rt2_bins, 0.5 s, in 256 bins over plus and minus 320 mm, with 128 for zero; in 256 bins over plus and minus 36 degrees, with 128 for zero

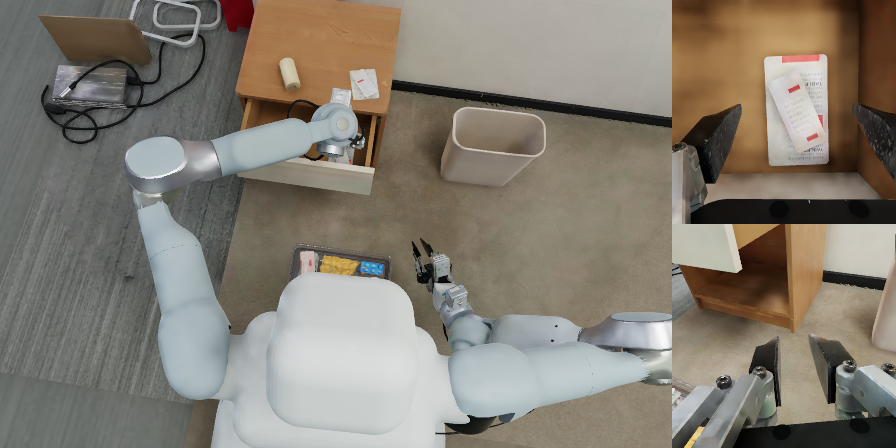R 362 -185 303, 84 37 -40, 40 -92 0, 23. L 592 44 388, 36 -2 -93, -6 -100 0, 79. Camera -5 9 1549, 30 2 -95, 10 -100 1

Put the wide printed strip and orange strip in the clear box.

0 128 128 128 128 128 128 199 127 128 117 128 128 128 53
